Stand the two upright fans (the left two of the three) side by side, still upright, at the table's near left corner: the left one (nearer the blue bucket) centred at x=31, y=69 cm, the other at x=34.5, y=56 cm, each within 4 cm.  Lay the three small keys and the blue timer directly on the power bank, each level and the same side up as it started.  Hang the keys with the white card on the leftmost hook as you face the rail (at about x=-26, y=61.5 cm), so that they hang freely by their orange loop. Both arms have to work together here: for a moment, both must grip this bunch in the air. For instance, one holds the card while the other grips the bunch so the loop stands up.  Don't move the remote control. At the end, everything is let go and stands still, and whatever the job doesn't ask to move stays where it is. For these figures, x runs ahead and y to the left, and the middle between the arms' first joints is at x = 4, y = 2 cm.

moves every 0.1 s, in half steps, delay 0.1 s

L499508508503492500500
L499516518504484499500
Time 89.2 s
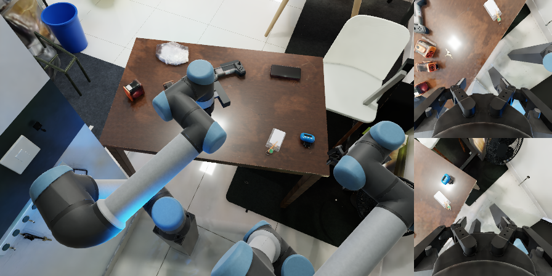C563 R612727326498600498539499408085 L498724376502600500541499409085

L496540542510460500492
L493562565514440499492
L488590595519412499484
L485610618524392499484
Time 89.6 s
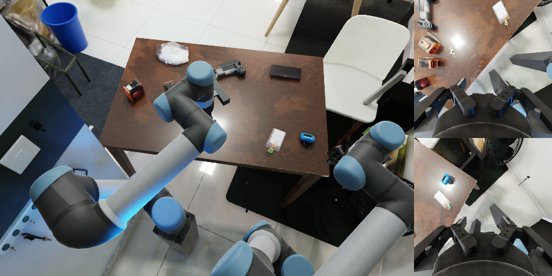C563 R612727326498600498539499408085 L498727380503600504553502415082

L483626632529378499481
L480634641530368498483
L478638645533364498480
L478640645533362498483
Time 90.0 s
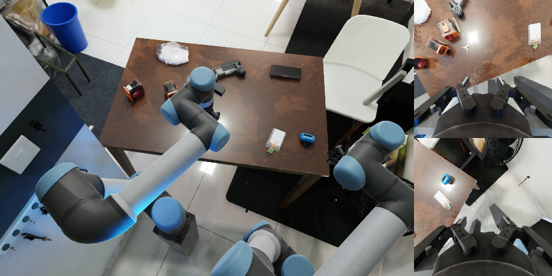C563 R612727326498600498539499408085 L497741396499599516586509450066

L476642647533362498480
L476642647533362498483
L476644647533362498481
L476644647533360498483
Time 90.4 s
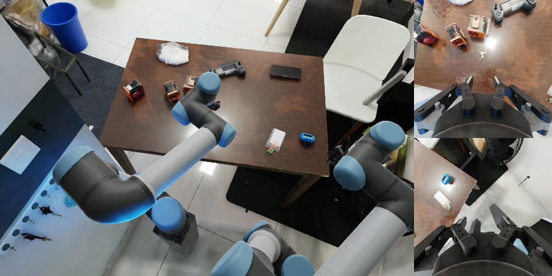C563 R612727326498600498539499408085 L495757414487596526599511507049

L476640639533360498481
L477634631533360498483
L477626611526390498488
L477620594522418499490
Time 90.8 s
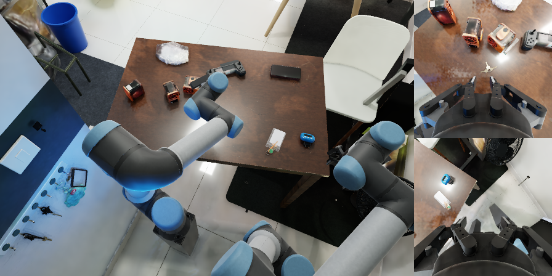C563 R612727326498600498539499408085 L493773431473592527579505562032

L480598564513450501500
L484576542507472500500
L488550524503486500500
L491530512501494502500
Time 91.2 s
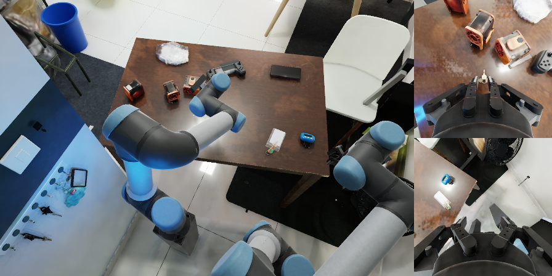C563 R612727326498600498539499408085 L490785440466591525560500580025

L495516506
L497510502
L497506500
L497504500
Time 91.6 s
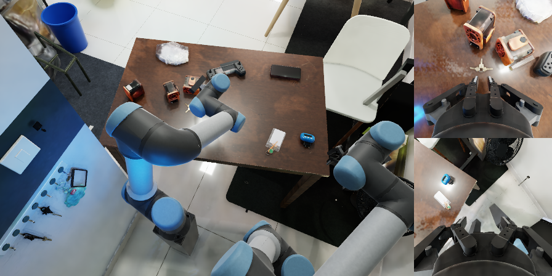C563 R612727326498600498539499408085 L490788441465591525558500581025

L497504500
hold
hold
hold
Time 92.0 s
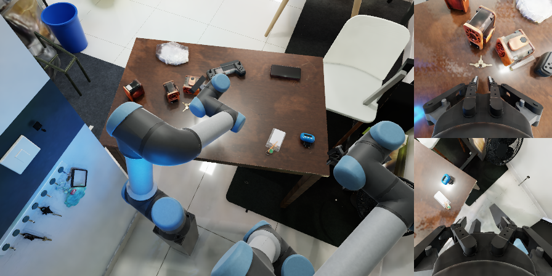C563 R612727326498600498539499408085 L490788441465590525558500581025

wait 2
L492500503
L485500506
L464500519
L444500529
L428502538
L419502545
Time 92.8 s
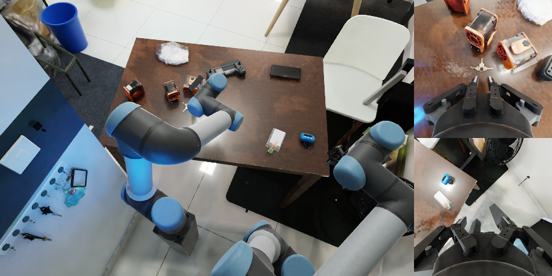C563 R612727326498600498539499408085 L486788443465590524558501582025

L429514542
L443524537
L458534528
L472542523
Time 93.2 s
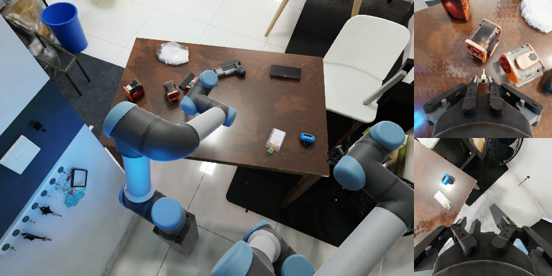C563 R612727326498600498539499408085 L477790447465590524558501582025

L483536515
L492530509
L496520505
L500512503
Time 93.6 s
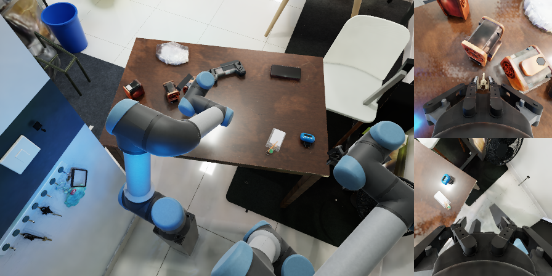C563 R612727326498600498539499408085 L474794449465590524558500582025

L500506500
hold
hold
hold
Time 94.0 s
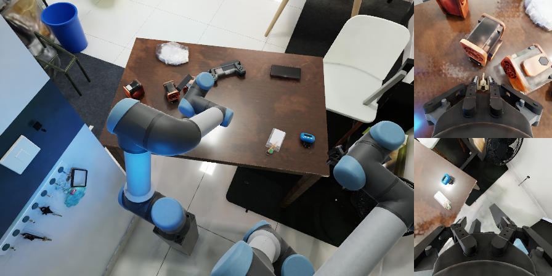C563 R612727326498600498539499408085 L474796450465590524558500581025

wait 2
L500500500
L500502500
L500504500
L500506500
L500506500
L501508502
L501508502
L501508502
L500508500
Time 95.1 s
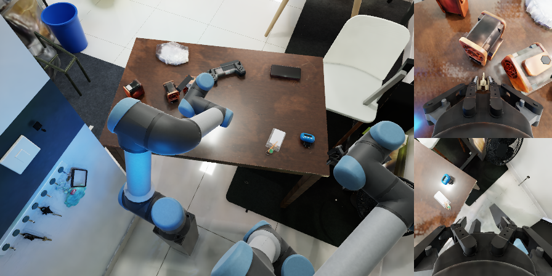C563 R612727326498600498539499408085 L474797450465590524558500581025

L500508500
L500508500
L500508500
L500500500
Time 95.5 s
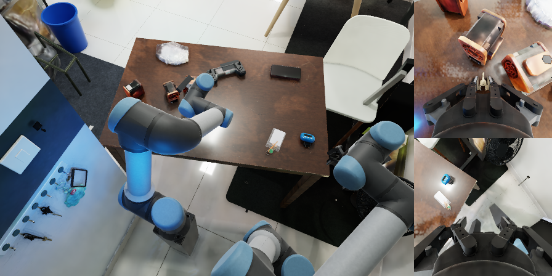C563 R612727326498600498539499408085 L474797450465590525558500581025

hold
L500498500
L500496497
L500494497
L499494498
L500494500
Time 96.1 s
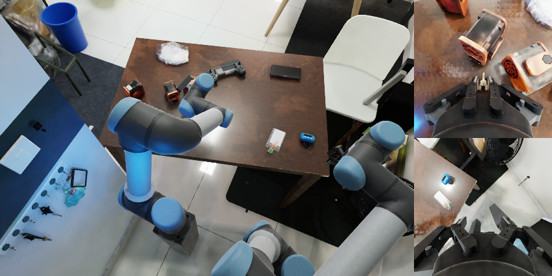C563 R612727326498600498539499408085 L474797449465590524558500581025

L500494500500500500475
L500494500500500500475
L501494502502500499475
L501494502
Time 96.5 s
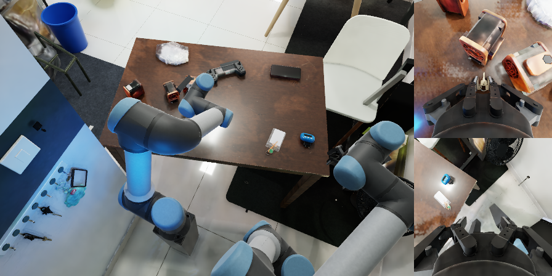C563 R612727326498600498539499408085 L474797449465590524558501581020

L501496502502500499485
L501498502500500500485
L500500500500500500485
hold
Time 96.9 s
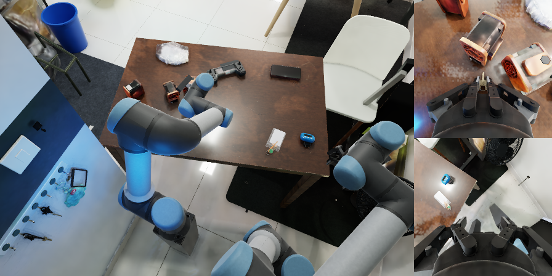C563 R612727326498600498539499408085 L474796449465591525558500581015

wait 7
L501488502
L503478500
L507444502
L508412504
L516384508
L523364511
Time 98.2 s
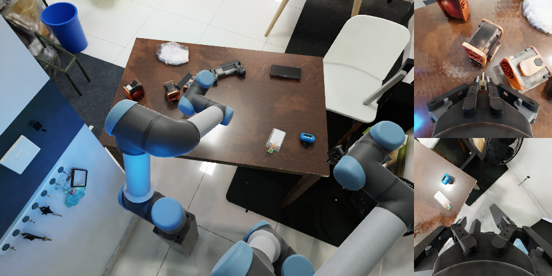C563 R612727326498600498539499408085 L474791450465591524558501581015

L550370521500510500490
L577382530500518500490
L618414550500532500490
L653444564500542500490
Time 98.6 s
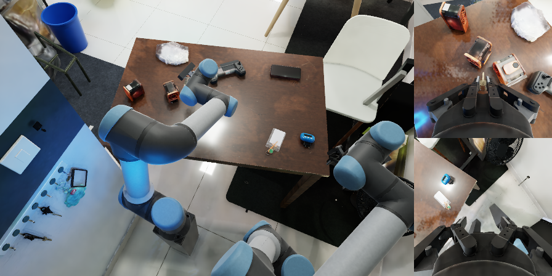C563 R612727326498600498539499408085 L479776452466591525561501580015

L680468576502550499490
L696484582500556500490
L706494585500558500490
L710498587500560500490
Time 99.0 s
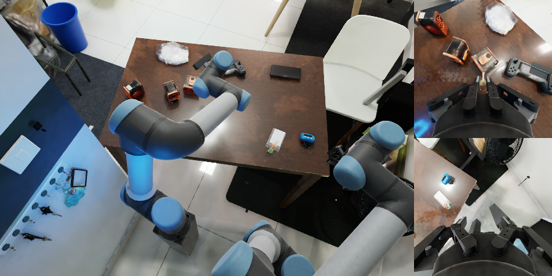C563 R612727326498600498539499408085 L499771461472591532575500566015

L713500587500560500490
L713500587500560500490
L713502587500558500490
L713502587500558500490
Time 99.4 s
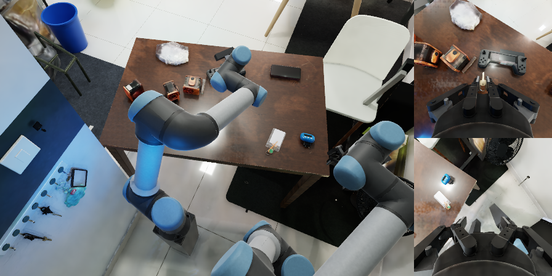C563 R612727326498600498539499408085 L524771471480591537589500546015

L714502586500558500490
L714502586500560500490
L714502586500560500490
L714504586500560500490
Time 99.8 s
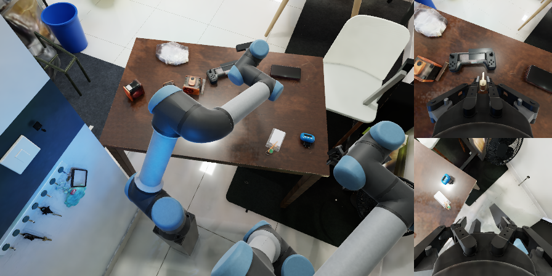C563 R612727326498600498539499408085 L549770482490591541597500523015

L711506585500560500490
L709510582500560500490
L689522575500550500490
L671536568500542500490
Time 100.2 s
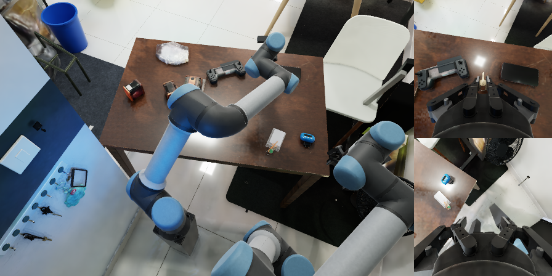C563 R612727326498600498539499408085 L574771493500591542600500499015

L643554554500528500490
L620570546500518500490
L598574535500510500490
L580576528
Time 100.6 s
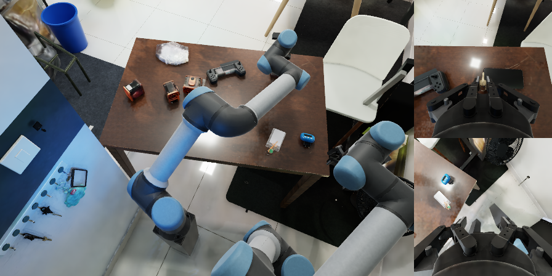C563 R612727326498600498539499408085 L592776500506590542599500485015

L560562521
L544550512
L528534507
L517524503
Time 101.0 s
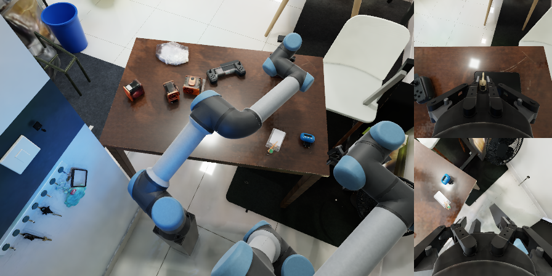C563 R612727326498600498539499408085 L600783504507590542599500483015

L510516500
L507510500
L506508498
L504506499
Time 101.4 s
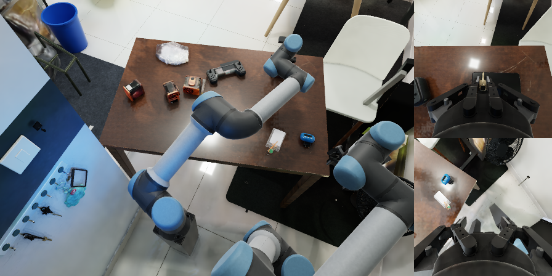C563 R612727326498600498539499408085 L601784504507590542599500483015

L503504498
L502504499
hold
hold
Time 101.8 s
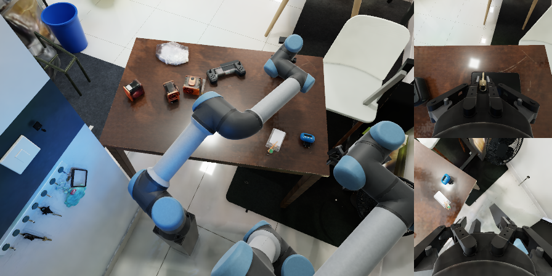C563 R612727326498600498539499408085 L601785504507590542599500483015

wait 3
L500504500
L497510500
L497520500
L497530500
L497532500
L497532500
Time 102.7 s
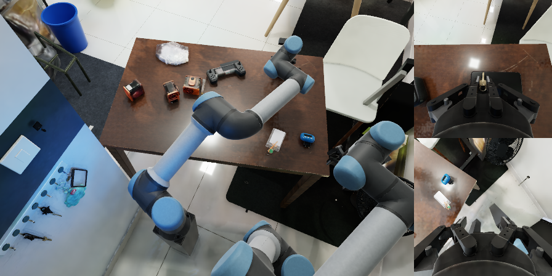C563 R612727326498600498539499408085 L601787504507590542599500483015

L498528501
L498522501
L498516501498500501514
L498510501498500501513
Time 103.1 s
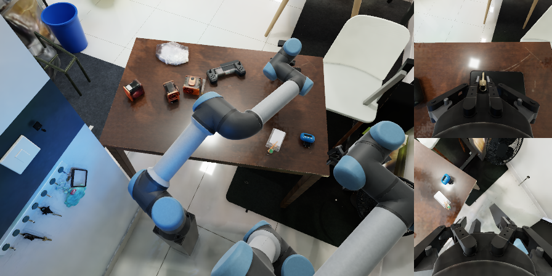C563 R612727326498600498539499408085 L601790504507590542599500483015

L498506501498500501513
L498504501500500500513
L498502501500500500510
hold
